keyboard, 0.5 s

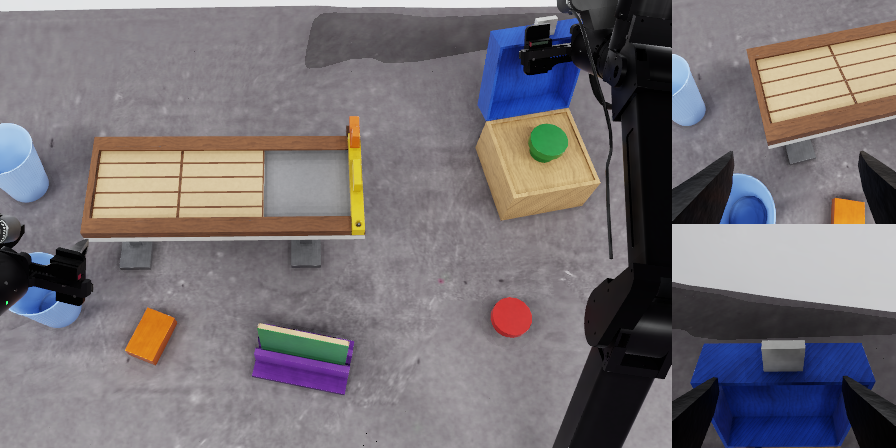R 324 688 617, -16 61 77, 98 0 21, 74. L -295 695 307, 17 64 75, 97 0 -23, 72. Camera 928, 3 90 43, 100 -4 0

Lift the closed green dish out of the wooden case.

R> d23 f70 s103 k6 e1 l1
